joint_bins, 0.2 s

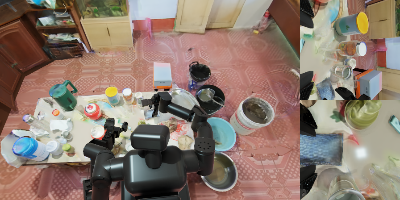R joints -58 -22 73 -79 9 40 66, 496 -33 49, 1 26 -97, 99 16 5, 58. L joints 22 17 18 -162 47 79 17, 368 211 223, 80 -16 -58, -19 -98 1, 82. Camera -123 16 1335, 50 -3 -87, -10 -100 -2

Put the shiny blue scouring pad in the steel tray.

129 128 128 123 129 131 126 254 128 128 128 128 128 128 128 255
